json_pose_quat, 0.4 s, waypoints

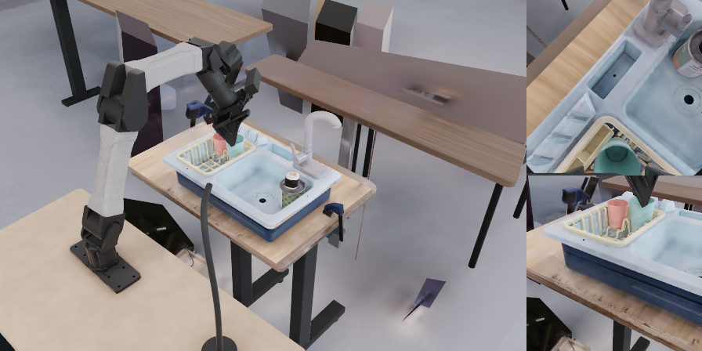R 425 2 129, 32 -40 -86, -77 -64 1, 65. Camera -373 -860 881, 58 55 -60, 69 -73 0
{"arm": {"position": [0.425, 0.002, 0.129], "rotation": [0.116, 0.873, -0.411, 0.236], "gripper": 0.065}}

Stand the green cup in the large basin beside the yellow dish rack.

{"arm": {"position": [0.427, 0.000, 0.107], "rotation": [0.112, 0.877, -0.406, 0.231], "gripper": 0.064}}
